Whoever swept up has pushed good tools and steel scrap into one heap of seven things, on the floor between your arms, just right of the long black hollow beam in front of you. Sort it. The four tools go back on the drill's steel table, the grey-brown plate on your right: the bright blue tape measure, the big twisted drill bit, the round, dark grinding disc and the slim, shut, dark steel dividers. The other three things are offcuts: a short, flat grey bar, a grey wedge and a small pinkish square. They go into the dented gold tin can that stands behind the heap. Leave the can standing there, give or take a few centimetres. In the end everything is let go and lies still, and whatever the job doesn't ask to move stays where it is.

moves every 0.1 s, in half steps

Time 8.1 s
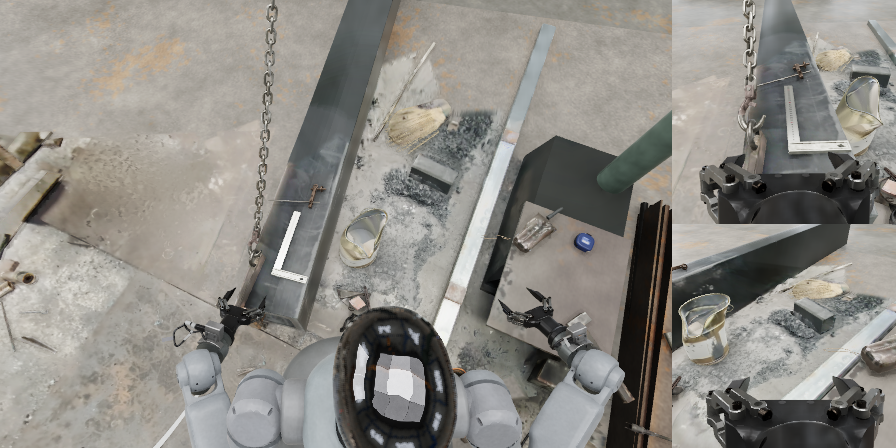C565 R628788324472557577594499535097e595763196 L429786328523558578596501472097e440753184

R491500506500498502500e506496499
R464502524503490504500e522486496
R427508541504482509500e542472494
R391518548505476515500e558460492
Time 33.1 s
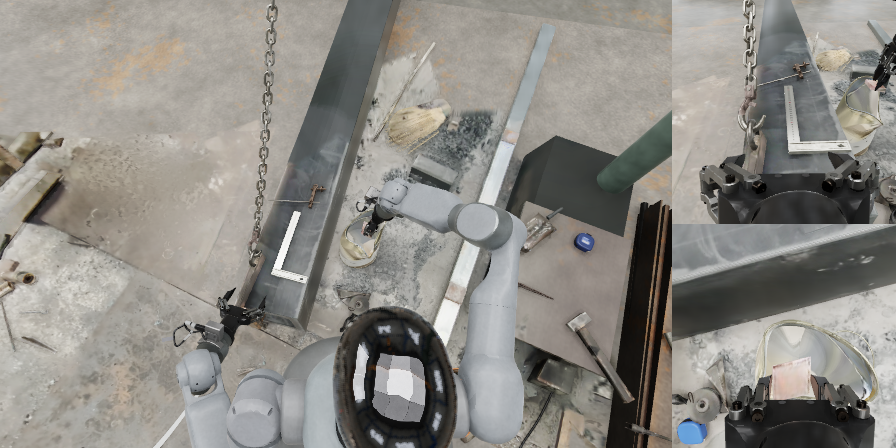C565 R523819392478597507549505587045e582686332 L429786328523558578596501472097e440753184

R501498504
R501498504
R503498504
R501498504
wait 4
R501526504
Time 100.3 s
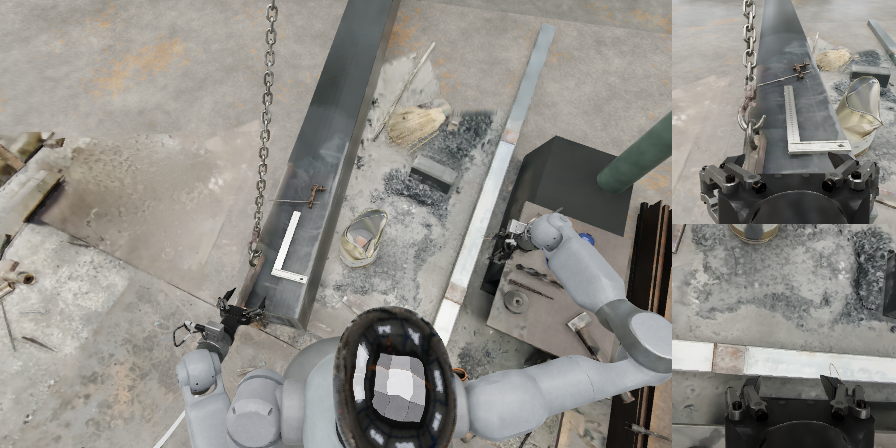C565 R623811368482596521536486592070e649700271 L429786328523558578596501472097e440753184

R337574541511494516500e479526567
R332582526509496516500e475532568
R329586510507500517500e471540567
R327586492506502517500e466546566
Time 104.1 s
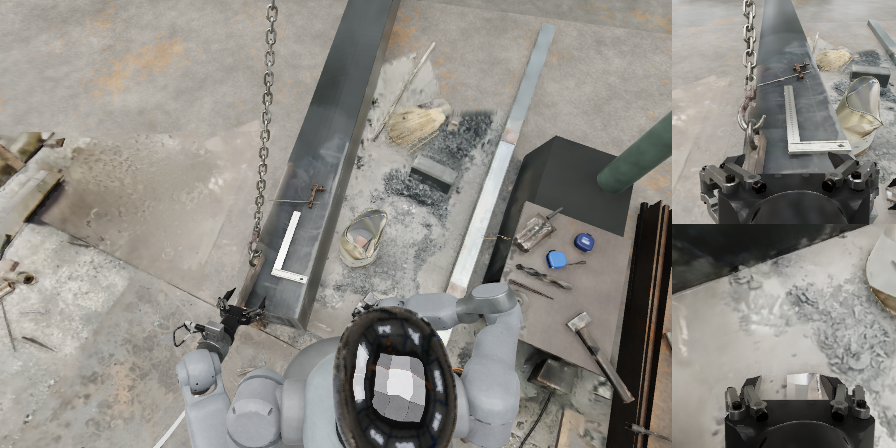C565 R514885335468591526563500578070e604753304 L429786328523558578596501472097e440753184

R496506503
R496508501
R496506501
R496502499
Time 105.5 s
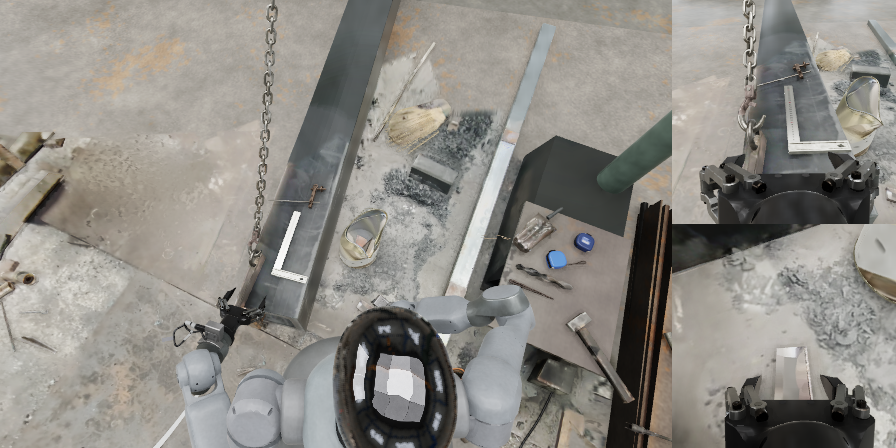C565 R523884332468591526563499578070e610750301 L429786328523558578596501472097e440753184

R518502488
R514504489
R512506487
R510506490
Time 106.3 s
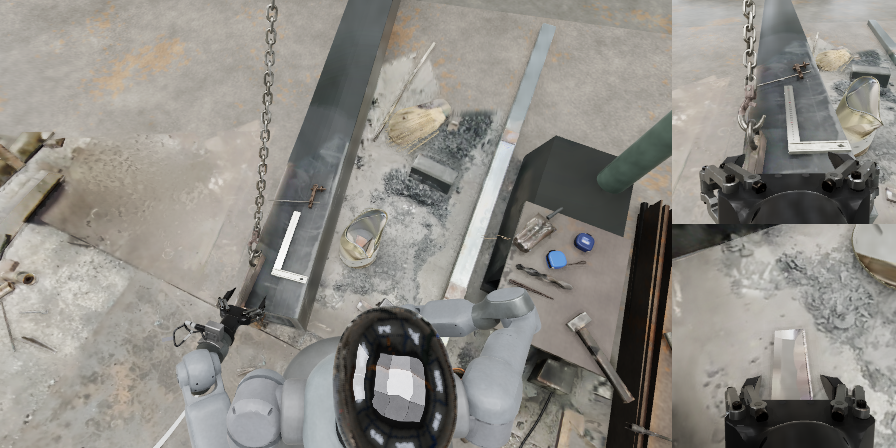C565 R527886330468591526563499578070e613750299 L429786328523558578596501472097e440753184

R503502495
hold
hold
hold
R502500500500500500460
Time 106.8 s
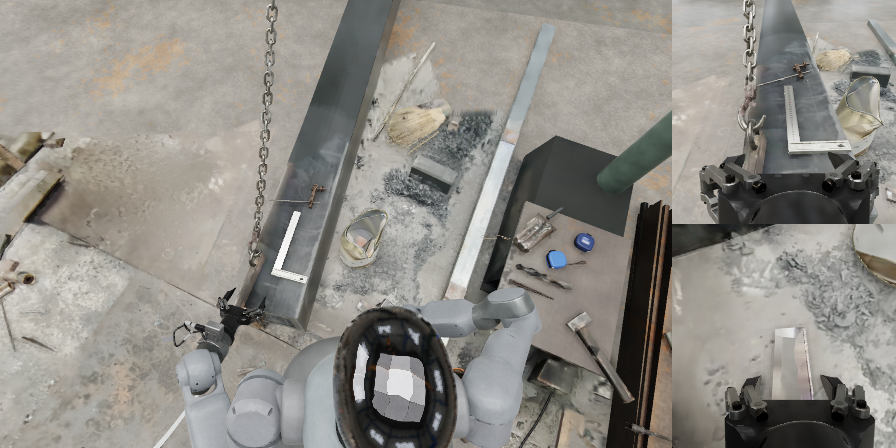C565 R527886329468591526563500578065e613750299 L429786328523558578596501472097e440753184

R502500500500500500460
R500500500500500500460
R500500498500500500460
R500500498500500500460
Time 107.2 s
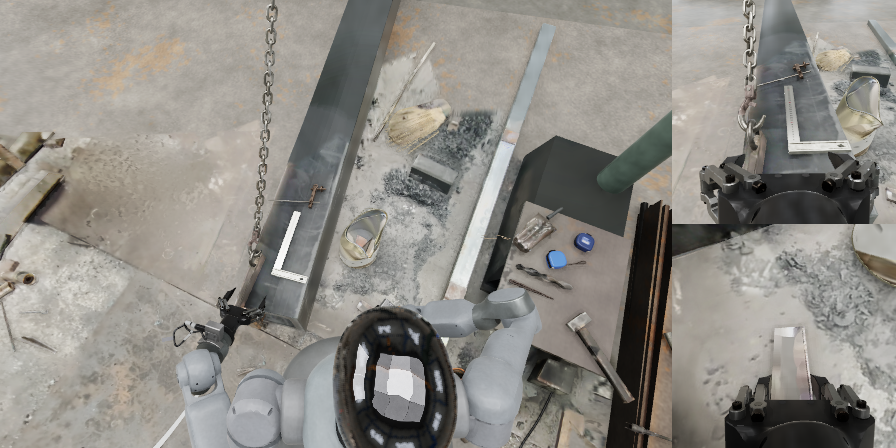C565 R528886329468591526563499578046e613749299 L429786328523558578596501472097e440753184

R500500498500500500460
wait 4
R498462500500498500490
R498426500502496498490
R494398522509484494490
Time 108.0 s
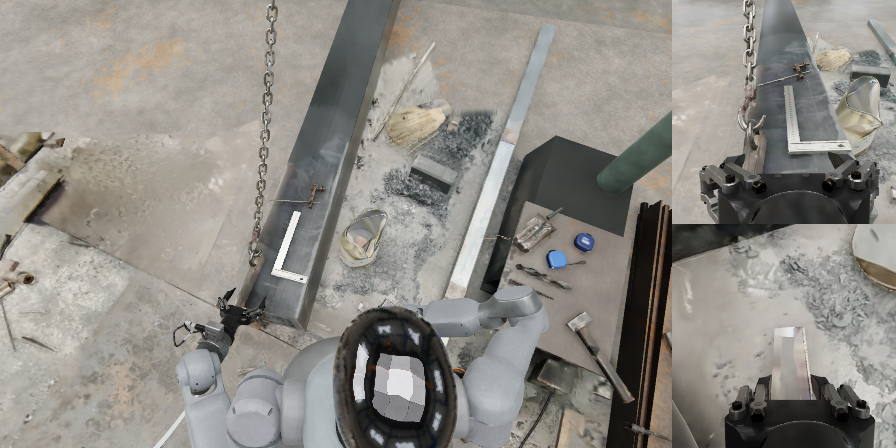C565 R529878328470592525560498580046e616745300 L429786328523558578596501472097e440753184

R490392533512474487490
R491398549513470485490
R487404558513468485490
R491406565511468484490e475404570
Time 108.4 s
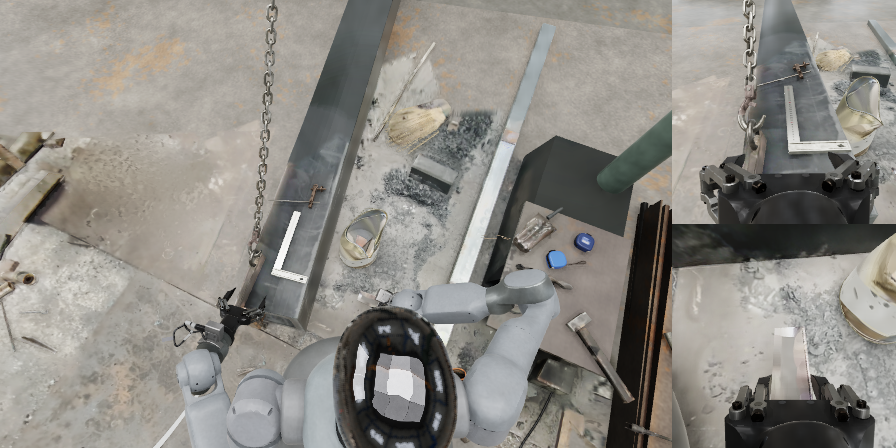C565 R529859336475593526540486590046e618731308 L429786328523558578596501472097e440753184

R489404567511468484490e464390577
R488404570513464483490
R492410563511466482490
R493410567511466482490e447382551
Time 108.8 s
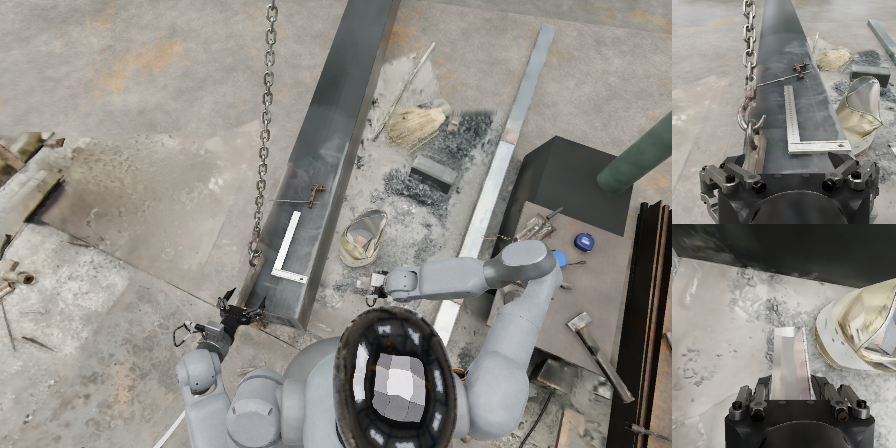C565 R528841349481595526515476596046e611710320 L429786328523558578596501472097e440753184

R490408573511466484490e433366550
R491416575511466482490
R494424573508466480490
R495432578508466480490e416390519
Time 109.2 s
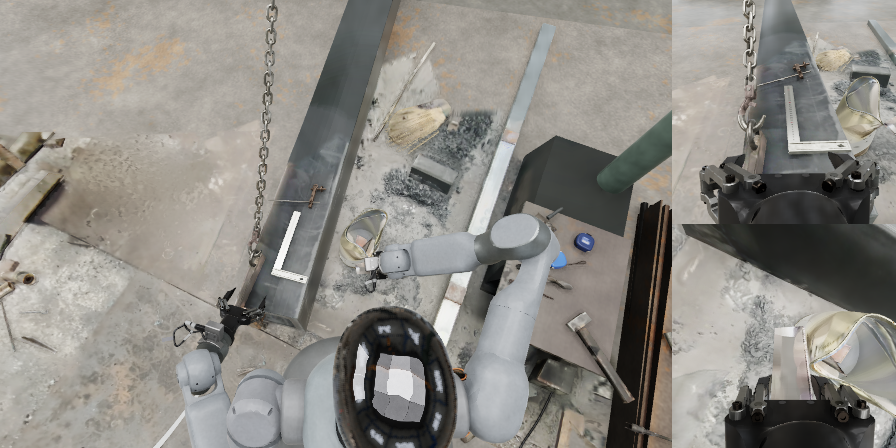C565 R527825361487596526488473595046e598688327 L429786328523558578596501472097e440753184

R495434589511468482490e409394512
R499446584511470482490
R499456576507476484490
R497462576505478487490
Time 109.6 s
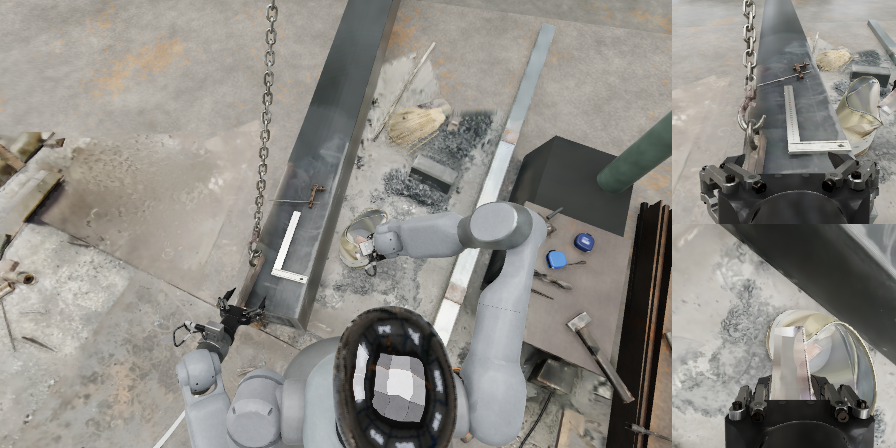C565 R527817374492596526465473590046e584673328 L429786328523558578596501472097e440753184

R494462583508478488490
R496472560507488493490
R497478554507490494490
R496484552505488493490e495508503
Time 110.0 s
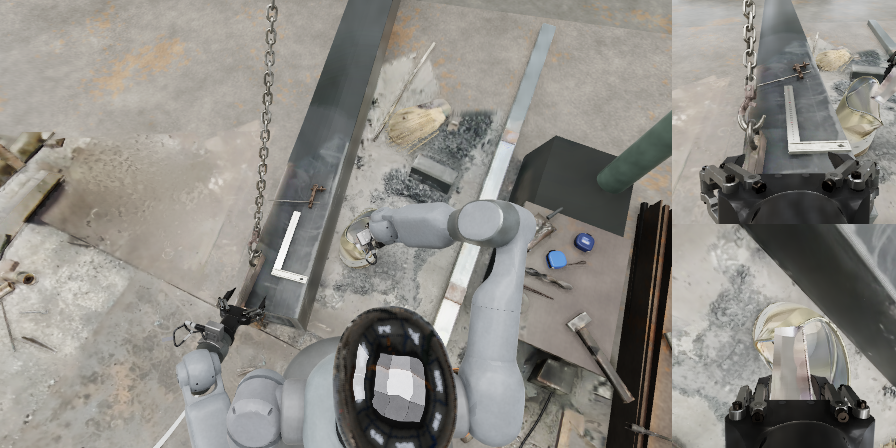C565 R527814383496596527454474585046e578671329 L429786328523558578596501472097e440753184

R497480558507488493490e499514504
R491482545504494497490
R491484536504496499490
R493486536504494499490e507514503
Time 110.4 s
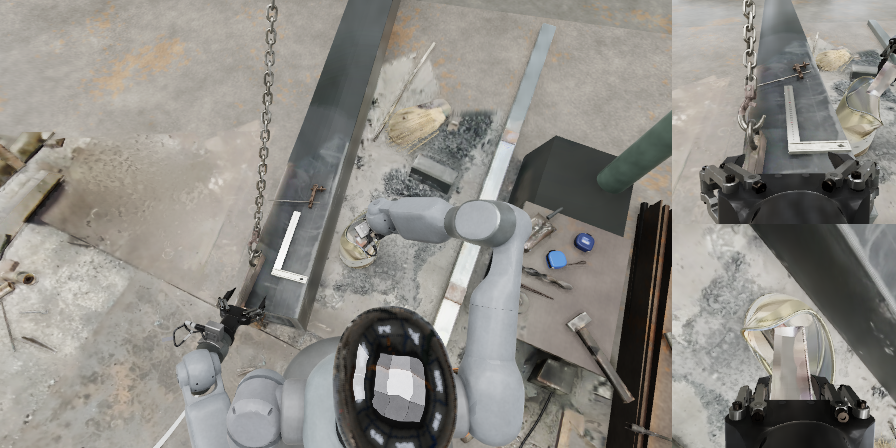C565 R527812389497596528448475581046e578673330 L429786328523558578596501472097e440753184

R497488533504494497490e513518504
R494488530
R491486528504498499490
R493488526
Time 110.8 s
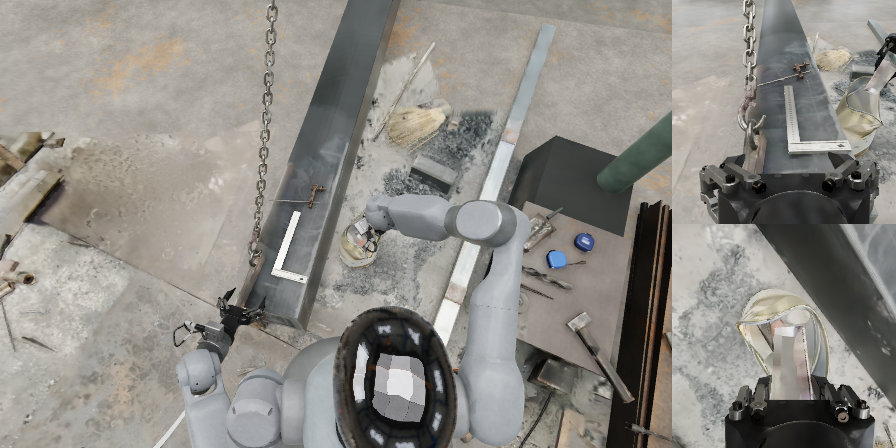C565 R527812392498596528445476580046e579675330 L429786328523558578596501472097e440753184

R495488526504496499490e515518503
R497490525e521522502
R495488524502500502490
R494486522
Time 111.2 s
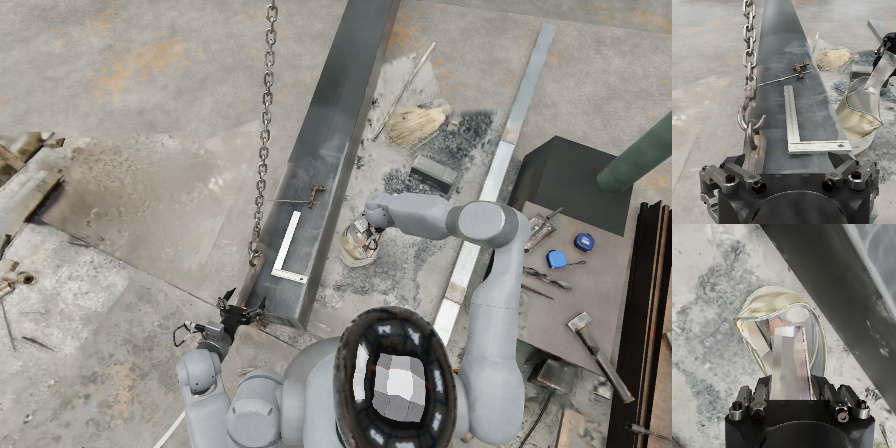C565 R527812394499596528443477579046e581678331 L429786328523558578596501472097e440753184

R493486518
R495488513
R495488513
R495488513
R495488513
R496490513
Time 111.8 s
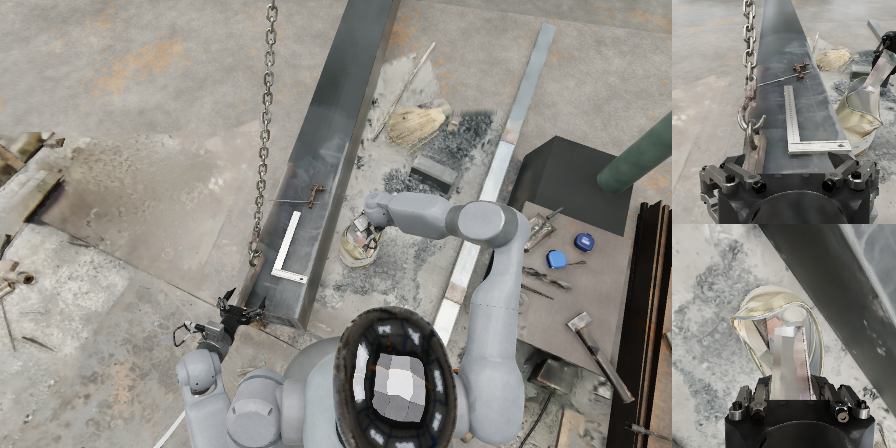C565 R526811395499596528443476578046e580678331 L429786328523558578596501472097e440753184

R498492509
R499496504
hold
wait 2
R491528504504500497490
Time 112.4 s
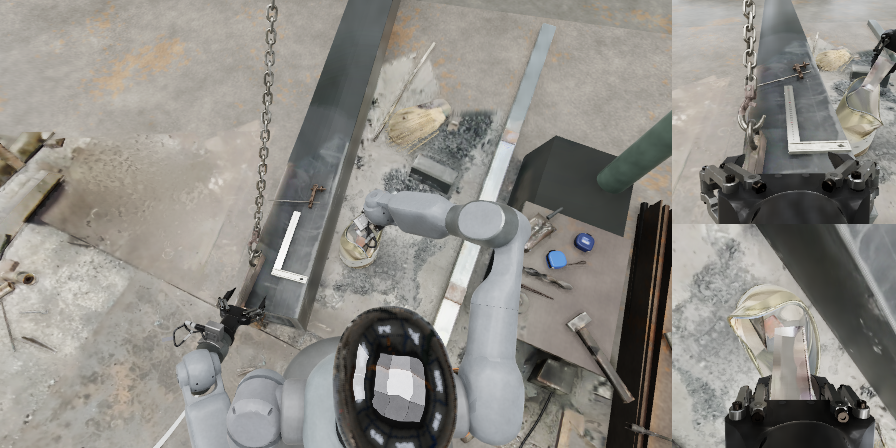C565 R526811397499595530443475578046e580679331 L429786328523558578596501472097e440753184

R484554509507500496490
R484574503
R491576504e492574512
R495572513e500580508
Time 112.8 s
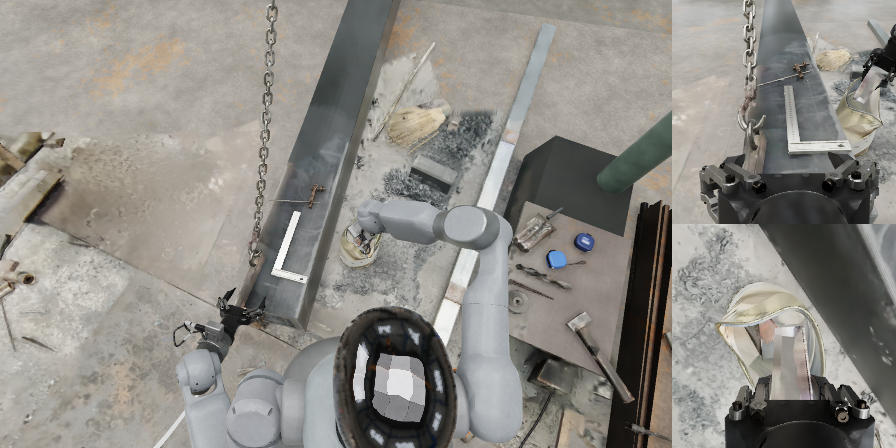C565 R523825398500595532442474577046e576690333 L429786328523558578596501472097e440753184

R491570508496504503490
R493570506495504503490
R493570504
R491568498496502503490e495570497
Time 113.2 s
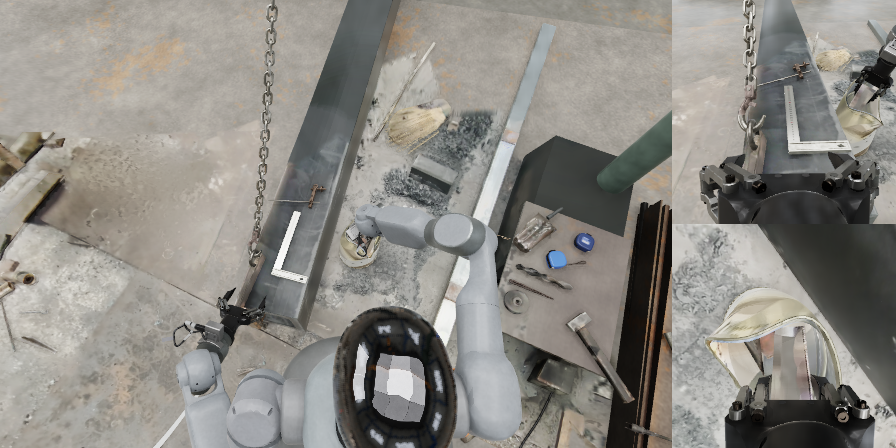C565 R521839399499595530443475578046e573703334 L429786328523558578596501472097e440753184

R495558495e501566494
R496546493496506503490
R497536495
R496530493498504500490
